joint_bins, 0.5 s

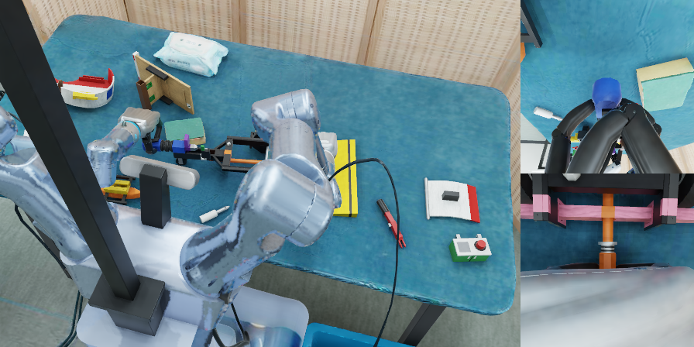R joints 91 -111 -52 -80 -2 72 -340, 438 -186 26, -6 33 -94, 98 20 1, 15, tips -5 100 108, -24 112 138, -25 80 84, -39 82 69, -57 80 62. L joints -24 -111 -36 -108 27 83 92, 367 181 67, 9 -49 -87, 98 17 0, 23, tips 25 94 113, 55 113 139, 46 80 85, 53 84 62, 67 80 48. Camera -353 -277 1058, 57 15 -80, 27 -96 1

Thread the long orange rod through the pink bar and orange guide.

136 125 134 125 135 127 123 0 128 128 128 128 128 128 128 128 128 128 128 128 128 128 128 128 128 128 128 128 128 128 0 128 128 128 128 128 128 128 128 128 128 128 128 128 128 128
